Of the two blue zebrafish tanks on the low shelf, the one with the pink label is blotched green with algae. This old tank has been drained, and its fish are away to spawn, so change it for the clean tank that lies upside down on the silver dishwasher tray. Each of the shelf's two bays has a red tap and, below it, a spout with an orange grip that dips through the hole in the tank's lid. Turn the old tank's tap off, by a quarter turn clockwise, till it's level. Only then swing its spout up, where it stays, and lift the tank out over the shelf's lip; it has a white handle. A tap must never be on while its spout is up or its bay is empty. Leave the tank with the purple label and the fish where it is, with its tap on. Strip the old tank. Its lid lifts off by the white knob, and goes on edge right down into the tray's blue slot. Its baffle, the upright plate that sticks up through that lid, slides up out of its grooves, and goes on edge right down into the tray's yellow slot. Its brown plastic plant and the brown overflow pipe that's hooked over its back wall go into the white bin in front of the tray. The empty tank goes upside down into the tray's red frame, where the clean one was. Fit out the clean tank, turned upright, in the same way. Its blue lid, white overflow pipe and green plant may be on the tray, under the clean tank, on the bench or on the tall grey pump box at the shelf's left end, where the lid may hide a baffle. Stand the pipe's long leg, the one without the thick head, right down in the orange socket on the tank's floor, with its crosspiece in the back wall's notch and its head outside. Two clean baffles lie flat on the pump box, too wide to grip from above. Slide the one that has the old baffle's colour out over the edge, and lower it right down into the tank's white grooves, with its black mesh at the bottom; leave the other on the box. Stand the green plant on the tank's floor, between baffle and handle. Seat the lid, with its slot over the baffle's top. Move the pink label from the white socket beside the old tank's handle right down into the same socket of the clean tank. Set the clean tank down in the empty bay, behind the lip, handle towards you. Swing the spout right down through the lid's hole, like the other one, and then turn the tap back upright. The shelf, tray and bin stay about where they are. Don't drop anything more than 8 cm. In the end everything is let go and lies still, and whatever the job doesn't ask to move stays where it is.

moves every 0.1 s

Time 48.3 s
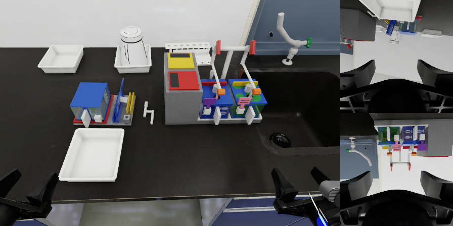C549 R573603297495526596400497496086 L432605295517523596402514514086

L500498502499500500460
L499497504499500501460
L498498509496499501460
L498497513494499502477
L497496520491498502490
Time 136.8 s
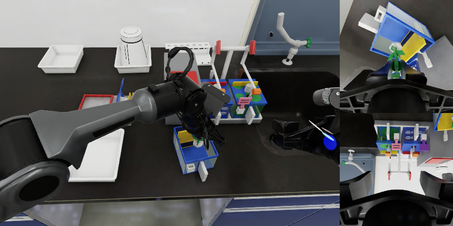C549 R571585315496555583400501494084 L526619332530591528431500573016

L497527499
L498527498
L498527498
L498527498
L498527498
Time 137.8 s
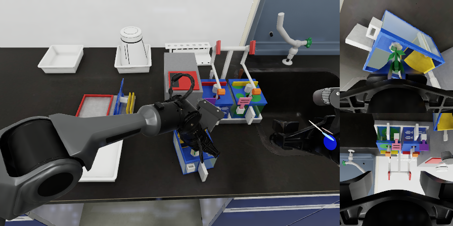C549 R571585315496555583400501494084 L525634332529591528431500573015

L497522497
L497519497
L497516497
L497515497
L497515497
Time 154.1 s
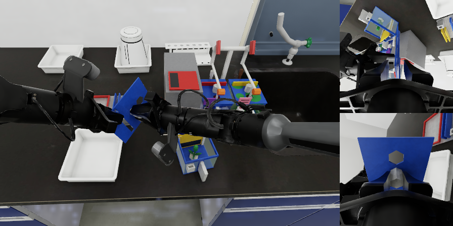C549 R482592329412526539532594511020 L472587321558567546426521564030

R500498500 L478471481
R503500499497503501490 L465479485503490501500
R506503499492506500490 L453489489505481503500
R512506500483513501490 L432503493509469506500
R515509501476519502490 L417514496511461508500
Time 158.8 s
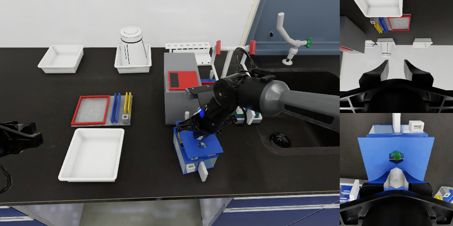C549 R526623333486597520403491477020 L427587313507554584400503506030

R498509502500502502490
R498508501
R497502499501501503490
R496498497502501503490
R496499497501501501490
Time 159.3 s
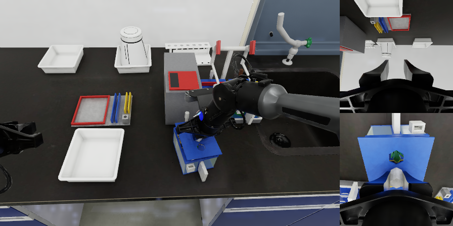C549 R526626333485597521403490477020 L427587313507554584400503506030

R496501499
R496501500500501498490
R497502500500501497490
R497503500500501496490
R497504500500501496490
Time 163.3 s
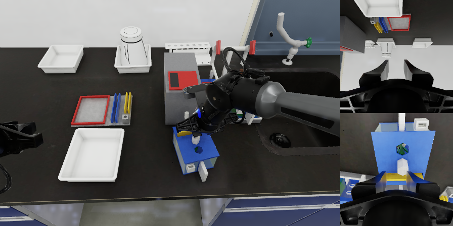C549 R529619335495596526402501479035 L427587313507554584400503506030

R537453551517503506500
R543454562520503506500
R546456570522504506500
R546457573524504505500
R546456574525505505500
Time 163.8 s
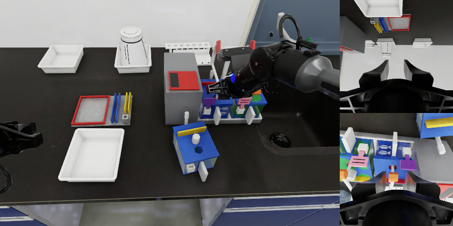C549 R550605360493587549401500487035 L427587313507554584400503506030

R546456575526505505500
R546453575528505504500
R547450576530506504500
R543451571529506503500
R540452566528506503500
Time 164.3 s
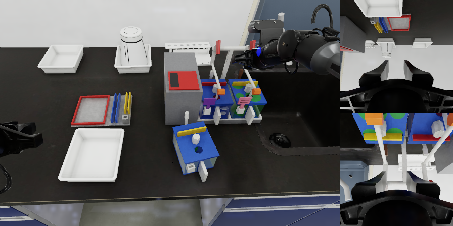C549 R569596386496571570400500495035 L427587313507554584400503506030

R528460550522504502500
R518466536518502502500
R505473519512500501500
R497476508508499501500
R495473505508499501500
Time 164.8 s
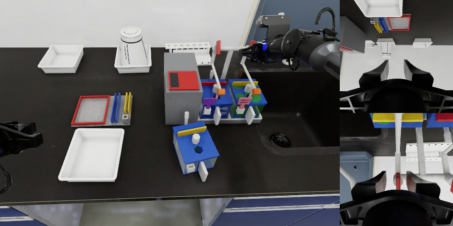C549 R578596397498564577400500498035 L427587313507554584400503506030

R495471505509499501500
R496471505509500501500
R495470505509500502500
R495470505509500502500
R495470505509500502500
R496473505508500501500
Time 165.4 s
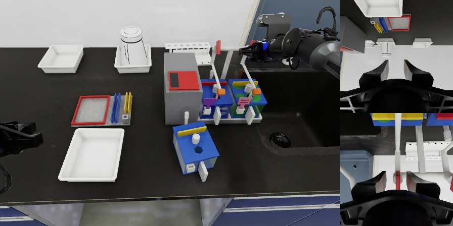C549 R577594398498562578400500498035 L427587313507554584400503506030

R497477504507500501500
R497484502505500501500
R498492501
R499498500
hold
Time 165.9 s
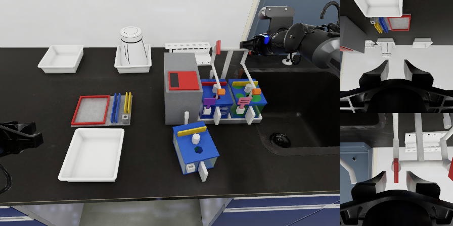C549 R577589399498558581400499498035 L427587313507554584400503506030

hold
R499505505500500500495
R499509510500499500495
R498512515
R497517517
R497519515497500499500
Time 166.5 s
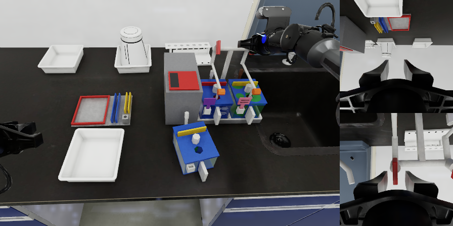C549 R576591403497557582400498498031 L427587313507554584400503506030

R498518512497500499500
R502511507
R504505502499500499500
R504504500
R504504500
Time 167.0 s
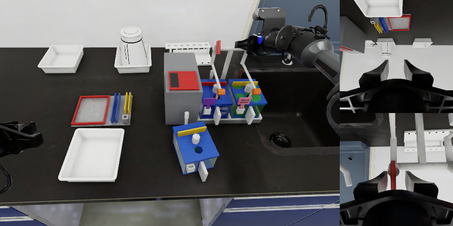C549 R575592406497557582400499497031 L427587313507554584400503506030

R504504500
R504504500
R504504500
R504504500
R504504500
R504503500
R503503500
R502503500
R501502499
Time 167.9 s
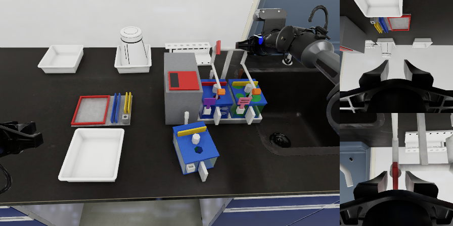C549 R576593406497557582400499497031 L427587313507554584400503506030

hold
R500501499500500500470
R500501499500500500470
R500500499500500500485
R499500499500500501492
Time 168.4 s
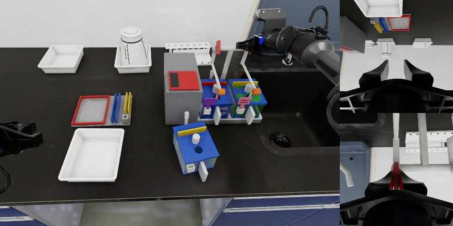C549 R576593406498557582400499497009 L427587313507554584400503506030

R499500499499500501492
R499501500499500500492
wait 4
R499500499500502504492
R499500499499505508492
R499500500499511517492
R499501500499516525492
R499501499498520532492
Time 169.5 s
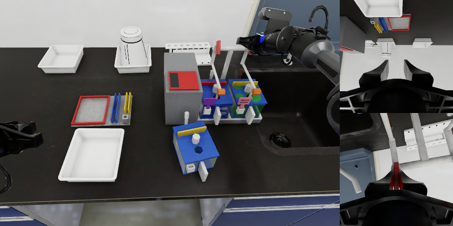C549 R577593406498557582403481511009 L427587313507554584400503506030

R499501499498522535492
R498501499498524537492
R498501499497524538492
R498502499497525539492
R498503498497524538492
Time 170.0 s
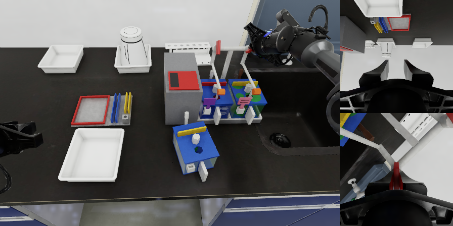C549 R577593406498558582435437543009 L427587313507554584400503506030

R498503498497524538492
R498504499497524538492
R498504499497523536492
R498504499497522534492
R497504499497517526492
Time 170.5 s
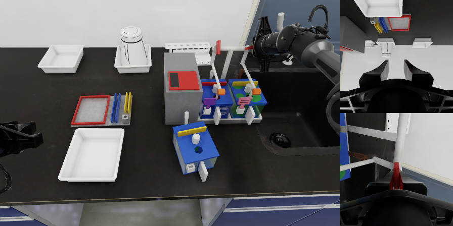C549 R577593406497558581491419558009 L427587313507554584400503506030

R497504499497512519492
R498501499499506510492
R499499500501504506492
R499499500501503505492
R499500500500503506492
R499500500500503505492
R499500500500503505492
R499500500500503505522
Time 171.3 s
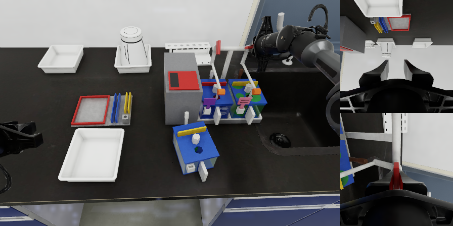C549 R577593406497558581500419558011 L427587313507554584400503506030

R499500500500503505522
R499500500501502504516
hold
R500499501501498497500
R501496501502498496500
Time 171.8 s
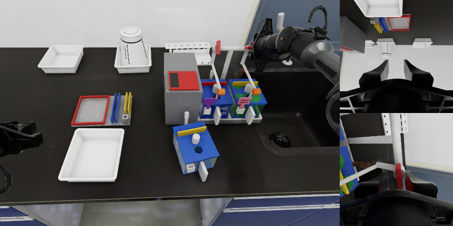C549 R576594405497559581508420559030 L427587313507554584400503506030

R501495501502499497500
R501496501
R500497501
R501493495
R503489489501500499500
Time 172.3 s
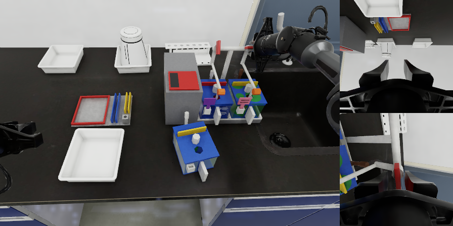C549 R576593405497558581507419558030 L427587313507554584400503506030

R503487478500499497500
R505486471499498496500
R505496466497491486500
R505505464495485477500
R505516465493478469500
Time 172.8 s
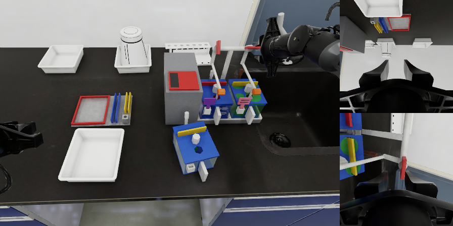C549 R577589392497561579484421560030 L427587313507554584400503506030

R505522467492475465500
R505526468492472464500
R504529468491471464500
R505530469491470464500
R504531470491470465500
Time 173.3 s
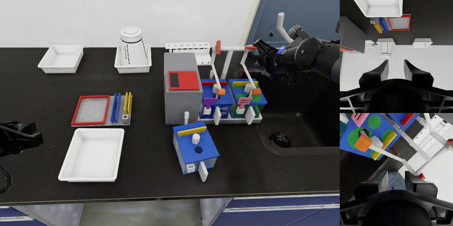C549 R577595380497568574431445548030 L427587313507554584400503506030

R504532471492469466500
R503534473492469467500
R502534477493471470500
R499534481493473474500
R498529487494480481500
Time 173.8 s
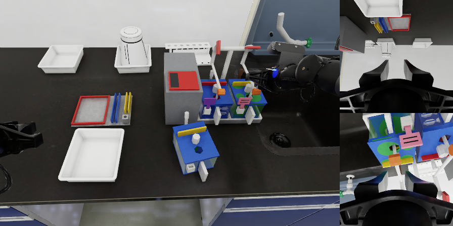C549 R578605369498574567401491507030 L427587313507554584400503506030

R497525491495486487500
R498515494496493494500
R499508495497497498500
R499507496497499500500
R498510496496500501500
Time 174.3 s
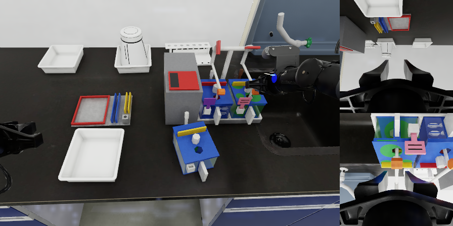C549 R578606368499574567400501497030 L427587313507554584400503506030

R499513497495501502500
R498514497495501502500
R498514497495501502500
R498514497495501502500
R499513497495501502500
R499512497496501502500
R499509498497501501500
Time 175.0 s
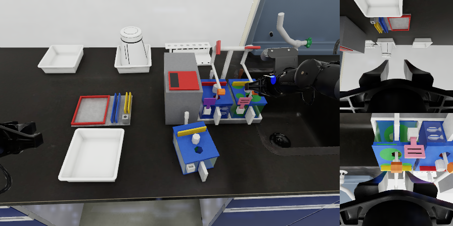C549 R578608367498576565400500497030 L427587313507554584400503506030

R499505499
R499503499
hold
hold
hold
R499503504500499500508
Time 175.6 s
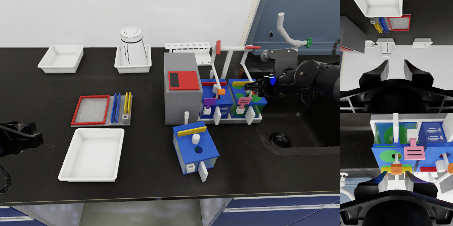C549 R578608367498576564400499499032 L427587313507554584400503506030

R498505508501499500508
R498509512
R498509516
R498507518504499499500
R498504517504500500500
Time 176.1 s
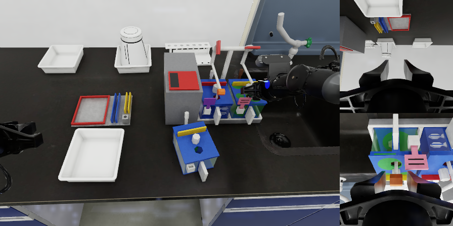C549 R577615370498578563400499498037 L427587313507554584400503506030

R500501511503500500500
R502500505501500500500
R502499503
R500496503
R500494503
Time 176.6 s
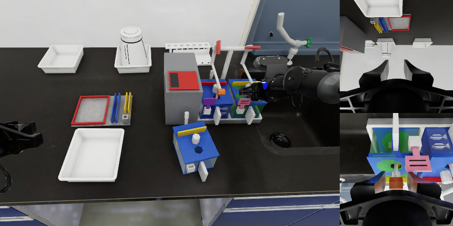C549 R577617371498578562400500498037 L427587313507554584400503506030

R500494503
R500494503
R500493503
R500494503
R500495502
R500496502
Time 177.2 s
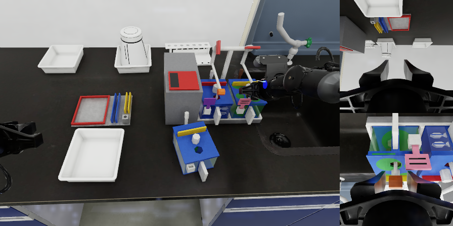C549 R577616372498578563400499497037 L427587313507554584400503506030

R500497501
R500497501
hold
hold
hold
R500499500500500500463
R500499500500500500463
R500499500500500500478
R500499500500500500479
R499499500500500500479
R499499500500500500479
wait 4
R501492500
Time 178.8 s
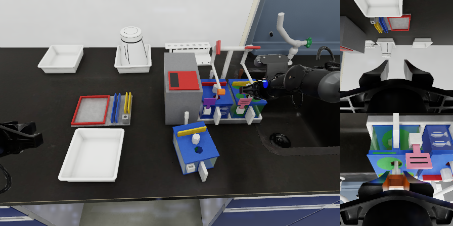C549 R577616372498577563400499497022 L427587313507554584400503506030

R501485500
R501475502502501500490
R501468503503501500490
R501464506504501500490
R501463509504501501490
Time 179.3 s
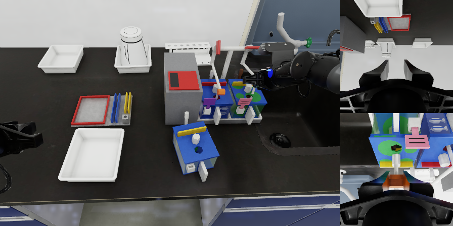C549 R577605373498576565400500498022 L427587313507554584400503506030

R500467512
R500471514
R499472516502500500490
R498476516501500500490
R497478518501500501490
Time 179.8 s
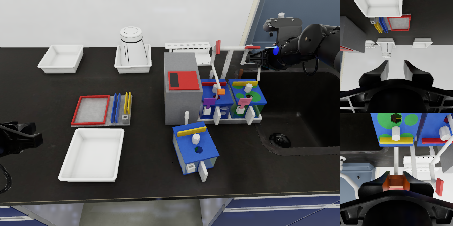C549 R577591380498573568400500498022 L427587313507554584400503506030

R497477520502500501490
R498482517
R498488513
R500493507
R501494504501500500490
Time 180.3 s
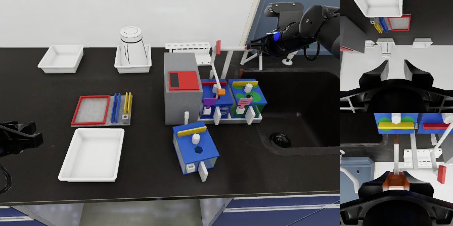C549 R577585386498572569400500498022 L427587313507554584400503506030

R501496502
R500496502
R500496502
R499496502
R499496502
R499496502
R500496502
R500497502
R500497502
R500497502
R499497501
R499497501
R500498501
R500498501
R500498501
R500498501
R500498501
R500498501
R500498501501500500516
R500498501501500500516
R499498501501500500513
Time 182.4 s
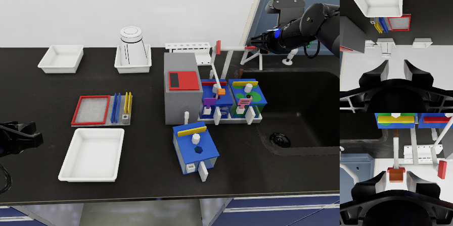C549 R577583387498569572400499498036 L427587313507554584400503506030

R500505497
R500509495496500500500
R501509495496500500500
R501508496496500500500
R501507496497500500500
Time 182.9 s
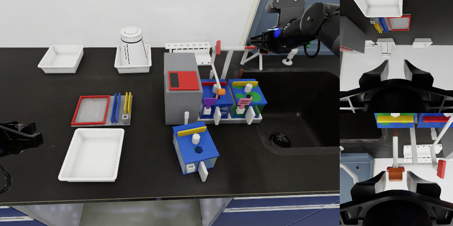C549 R577583387498570571400499497036 L427587313507554584400503506030

R501506497
R502500493
R504492487
R504487480499500500500
R505485476498500500500
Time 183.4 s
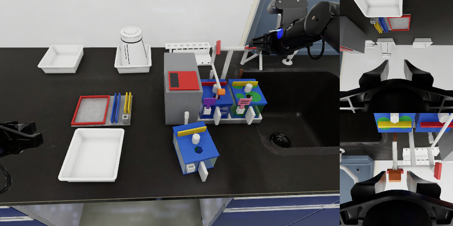C549 R577581382497572570400499497036 L427587313507554584400503506030

R506505471495500499500
R506525468491500498500
R506554464486499497500
R506572464483498496500
R506584465482498496500
